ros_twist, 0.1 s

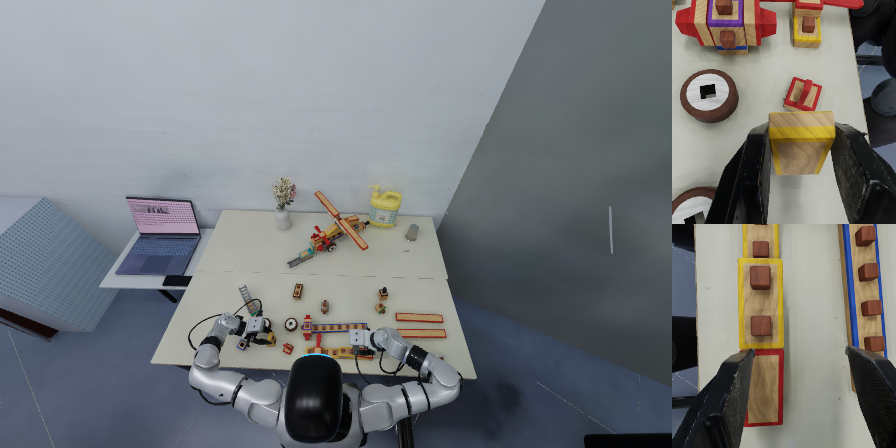R 210 -112 82, 11 49 -86, 99 -3 11, 51. L 220 213 85, -6 -76 -65, -100 1 8, 31. Camera -57 -44 1066, 65 2 -76, 3 -100 -1

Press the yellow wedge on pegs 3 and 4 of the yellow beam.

right_twist: {linear: {x: 0.091, y: -0.057, z: 0.050}, angular: {x: 0.00, y: -0.72, z: -0.02}}
right_gripper: {position: 0.052}
left_twist: {linear: {x: 0.091, y: -0.093, z: 0.048}, angular: {x: -0.52, y: 0.36, z: 0.36}}
left_gripper: {position: 0.000}
